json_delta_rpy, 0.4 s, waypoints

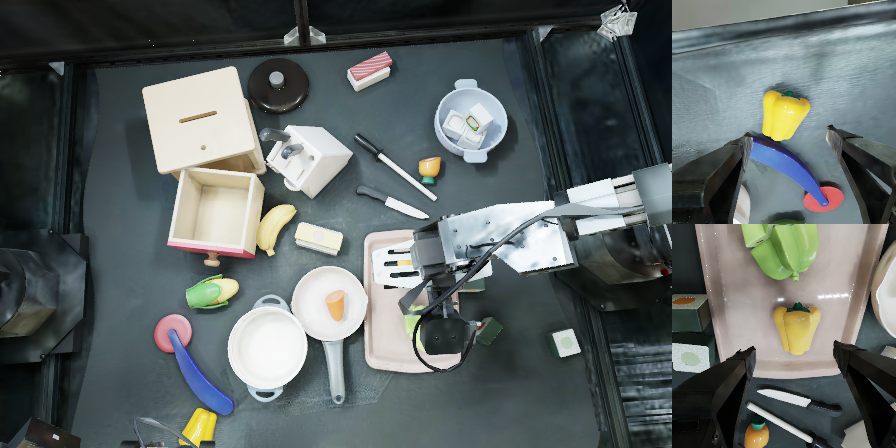R -18 -144 68, -1 2 -100, 3 100 2, 60. L -235 207 63, -1 1 -100, 10 100 1, 60. Camera -97 -12 714, 24 -3 -97, -9 -100 1

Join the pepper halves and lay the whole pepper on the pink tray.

{"right": {"position": {"x": -1.8, "y": 3.3, "z": -13.7}, "rotation": {"roll": -0.6, "pitch": -1.1, "yaw": 0.0}, "grip": 1.00}, "left": {"position": {"x": -1.2, "y": -1.5, "z": -12.9}, "rotation": {"roll": -0.5, "pitch": 0.3, "yaw": -15.2}, "grip": 1.00}}
